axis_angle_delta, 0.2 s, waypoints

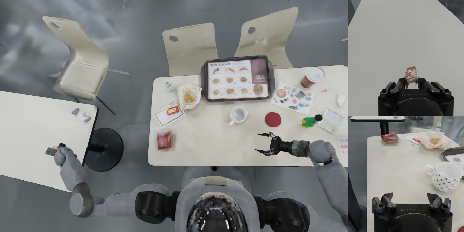R 275 -222 115, 20 76 -62, 97 -26 0, 79. L 215 1016 61, 20 71 -67, 96 -29 -2, 29. Camera 145 8 1314, 22 18 -96, 4 -98 -18

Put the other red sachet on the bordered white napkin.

right position: 0.1 0.1 0.0; rotation: 0.36 -0.28 0.89 0.4; gripper: 8.0
left position: 9.0 -14.2 2.6; rotation: -0.06 0.04 -1.00 13.7; gripper: 2.8
